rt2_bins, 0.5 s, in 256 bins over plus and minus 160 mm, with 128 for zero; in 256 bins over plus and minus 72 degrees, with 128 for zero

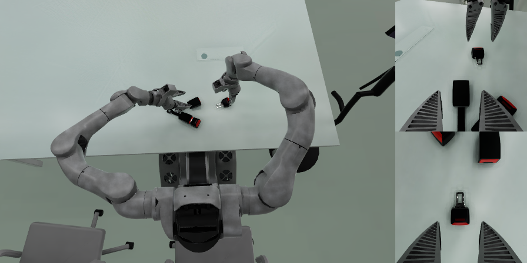R 553 -179 89, 1 0 -100, 93 36 1, 75. L 538 49 103, 26 -66 -71, -93 -37 0, 75. Camera -6 -11 1284, 29 0 -96, -3 -100 -1

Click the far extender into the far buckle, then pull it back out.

0 127 127 131 128 128 128 93 128 128 128 128 128 128 94
